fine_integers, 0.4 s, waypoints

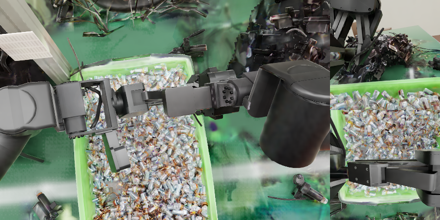R 360 -70 182, 31 30 -90, 95 -2 32, 38. L 362 -27 197, 10 -93 -34, 13 35 -93, 13. Camera 159 29 860, 25 -4 -97, -16 -99 0
36018,-6997,18196,21246,21899,6890,3849,36190,-2726,19738,787,24546,-17021,1316

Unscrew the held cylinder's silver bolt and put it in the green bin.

36013,-6954,18242,21246,21899,6890,0,36215,-2712,19757,-1380,25287,-17778,0
